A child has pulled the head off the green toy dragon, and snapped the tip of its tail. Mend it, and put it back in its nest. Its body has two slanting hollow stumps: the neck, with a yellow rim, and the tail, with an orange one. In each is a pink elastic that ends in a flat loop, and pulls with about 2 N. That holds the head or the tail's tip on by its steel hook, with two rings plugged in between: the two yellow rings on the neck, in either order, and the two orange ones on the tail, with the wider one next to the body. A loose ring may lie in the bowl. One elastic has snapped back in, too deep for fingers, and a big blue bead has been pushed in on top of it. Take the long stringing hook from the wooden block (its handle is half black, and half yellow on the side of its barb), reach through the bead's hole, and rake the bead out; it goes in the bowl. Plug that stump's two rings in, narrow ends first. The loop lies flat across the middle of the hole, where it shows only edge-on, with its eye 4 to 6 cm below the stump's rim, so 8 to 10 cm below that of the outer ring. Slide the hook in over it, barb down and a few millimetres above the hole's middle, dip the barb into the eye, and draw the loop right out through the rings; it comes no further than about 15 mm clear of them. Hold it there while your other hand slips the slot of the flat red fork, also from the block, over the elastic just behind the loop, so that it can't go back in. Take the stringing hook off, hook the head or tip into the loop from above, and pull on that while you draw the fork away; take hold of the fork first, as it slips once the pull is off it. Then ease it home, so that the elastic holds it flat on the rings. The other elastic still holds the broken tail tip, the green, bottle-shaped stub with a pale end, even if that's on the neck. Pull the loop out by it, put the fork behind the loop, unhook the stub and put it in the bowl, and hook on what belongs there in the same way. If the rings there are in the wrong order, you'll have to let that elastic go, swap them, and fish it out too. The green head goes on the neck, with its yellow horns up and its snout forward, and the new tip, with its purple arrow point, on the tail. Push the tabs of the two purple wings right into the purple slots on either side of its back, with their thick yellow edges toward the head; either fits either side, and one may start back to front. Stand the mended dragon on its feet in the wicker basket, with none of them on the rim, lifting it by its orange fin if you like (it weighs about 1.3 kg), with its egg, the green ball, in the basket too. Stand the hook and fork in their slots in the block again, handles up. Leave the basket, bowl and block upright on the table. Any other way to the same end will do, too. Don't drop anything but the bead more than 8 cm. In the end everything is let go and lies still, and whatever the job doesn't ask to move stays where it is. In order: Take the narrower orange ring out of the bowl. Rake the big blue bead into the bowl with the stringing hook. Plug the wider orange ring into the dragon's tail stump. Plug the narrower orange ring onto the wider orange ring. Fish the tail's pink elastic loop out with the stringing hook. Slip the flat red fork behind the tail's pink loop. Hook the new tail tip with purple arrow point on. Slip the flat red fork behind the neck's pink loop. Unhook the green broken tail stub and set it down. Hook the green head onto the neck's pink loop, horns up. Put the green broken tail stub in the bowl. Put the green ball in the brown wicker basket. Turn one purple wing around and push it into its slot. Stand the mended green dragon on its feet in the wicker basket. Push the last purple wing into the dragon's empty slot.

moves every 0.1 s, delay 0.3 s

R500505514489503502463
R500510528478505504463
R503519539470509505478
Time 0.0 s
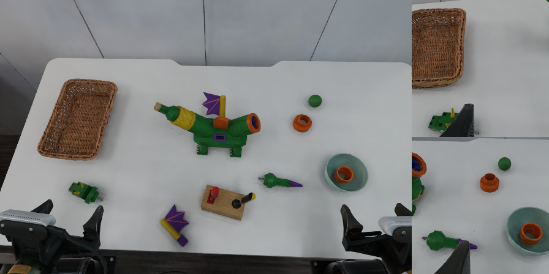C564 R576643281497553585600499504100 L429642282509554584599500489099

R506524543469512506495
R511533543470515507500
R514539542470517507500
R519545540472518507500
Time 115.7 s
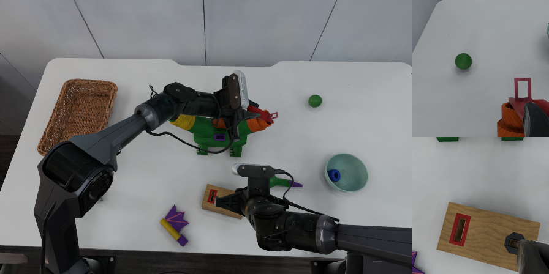C564 R516675298488588546599513502019 L527657347585550518510518402018

R500508500
R500505500
R500502500
hold
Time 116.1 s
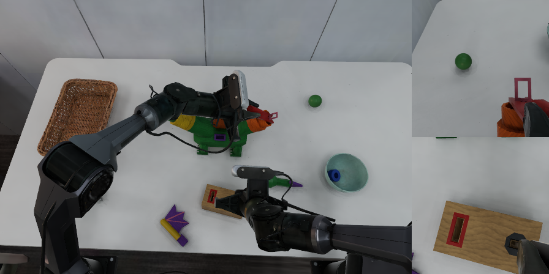C564 R516678298488588546599513502019 L527657347585550518510518402018

hold
R500501500500500500522
R500501500500500500522
R500501500499499500516
hold
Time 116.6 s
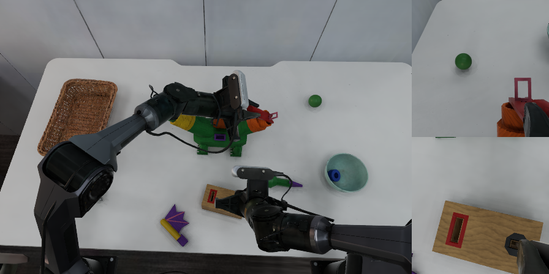C564 R516678298488588546599513501023 L527657347585550518510518402018

hold
hold
hold
hold
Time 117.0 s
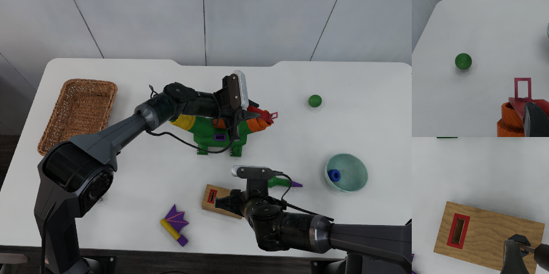C564 R516678298487588546599514502039 L527657347585550518510518402018

hold
hold
hold
hold
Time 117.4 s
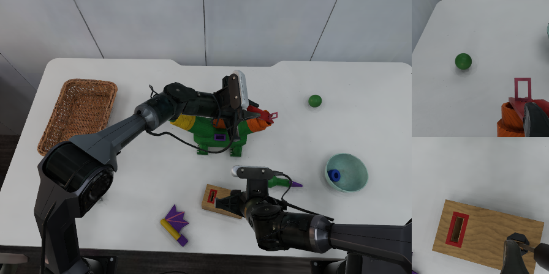C564 R516678298487588546599513502039 L527657347585550518510518402018

hold
R502487493
R503474485
R505464480
R505460479
R506490465490497495500
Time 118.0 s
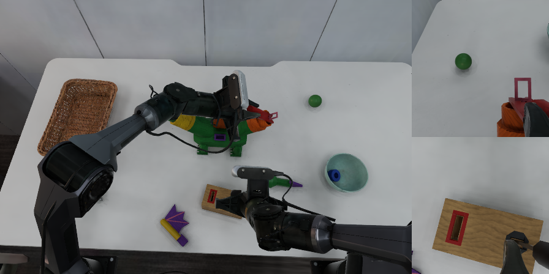C564 R517677297487588545599514502039 L527657347585550518510518402018

R506519452479493490500
R501539439469492492500
R497546432465493496500
R483537432464498507500
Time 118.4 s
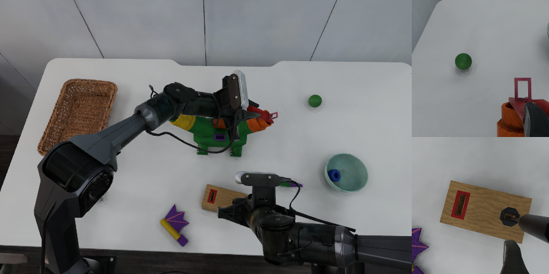C564 R518669288488591540599512503039 L527657347585550518510518402018

R471525436465504517500
R460505456472512526500
R454492475479518530500
R454479498486525531500
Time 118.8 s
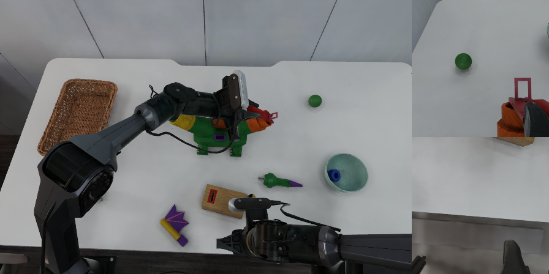C564 R516682267488599502599512505039 L527657347585550518510518402018

R456471515492528532500
R465465531496532530500
R473463542499534528500
R486463551501536525500
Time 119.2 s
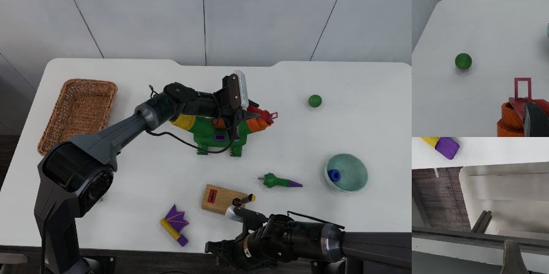C564 R502679261451586486586544474039 L527657347585550518510518402018

R495463556502537524500
R508465559503538521500
R517466561503540520500
R529470561502541518500
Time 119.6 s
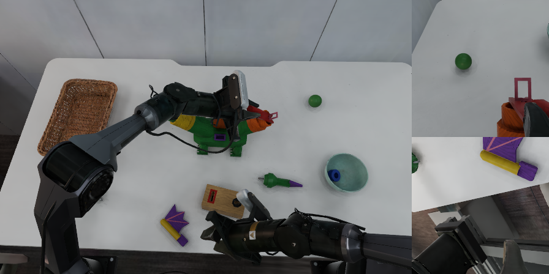C564 R497670273429570506558563449039 L527657347585550518510518402018

R538473560502542516500
R550479556501542513500
R557484552501542512500
R566491546501542510500
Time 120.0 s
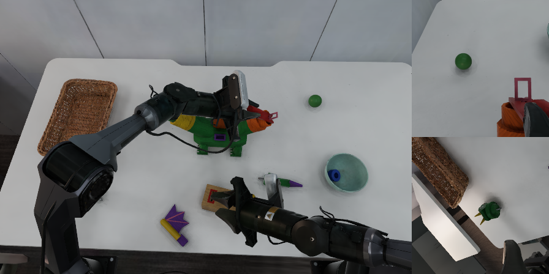C564 R504660292426554541516573434039 L527657347585550518510518402018

R571497541500543509500
R576506532500543506500
R579514526499543504500
R570532515499537495500
